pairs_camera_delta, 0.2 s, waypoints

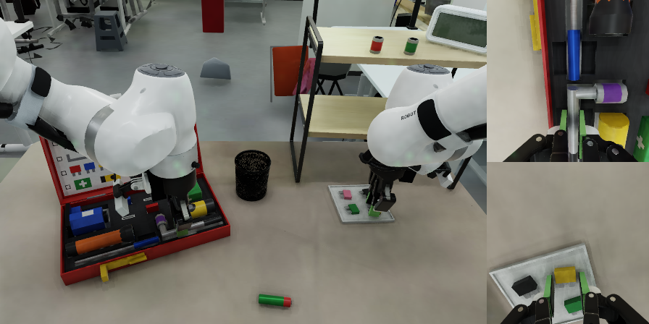R 304 106 800, -3 79 61, -14 60 -79, 36. L -127 135 706, -3 79 61, -39 -57 73, 12. Camera 582, 3 -79 -61

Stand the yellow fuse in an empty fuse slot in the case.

R: position x=+0 y=+0 z=+1 rotation rx=+0.0 ry=-0.1 rz=+0.0 grip=-36 | L: position x=+0 y=+7 z=+7 rotation rx=+0.7 ry=+0.2 rz=+0.4 grip=-12
